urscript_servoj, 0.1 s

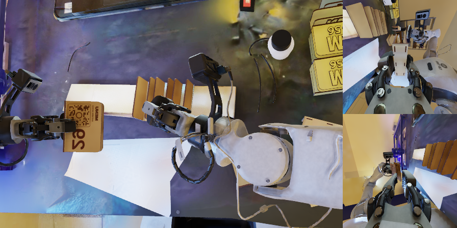R joints 24 -39 -50 -131 69 -17 -18, 341 10 228, 43 87 -25, 0 -28 -96, 12. L joints 152 15 -123 -107 -65 -34 -46, 314 175 220, 6 -96 -26, -9 -26 96, 28. Camera 235 -201 859, 14 25 -96, -1 -97 -26
servoj([0.4152, -0.6856, -0.8772, -2.2827, 1.1982, -0.3006, -0.3081]) # right
rq_move(229) # right
servoj([2.6455, 0.2539, -2.1512, -1.8678, -1.1418, -0.6017, -0.8085]) # left
rq_move(195) # left

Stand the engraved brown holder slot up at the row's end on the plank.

servoj([0.2091, -0.6811, -0.8246, -2.2243, 1.0760, -0.5138, -0.3281]) # right
rq_move(226) # right
servoj([2.8102, 0.4091, -2.1956, -1.8521, -1.3159, -0.7768, -0.7211]) # left
rq_move(255) # left
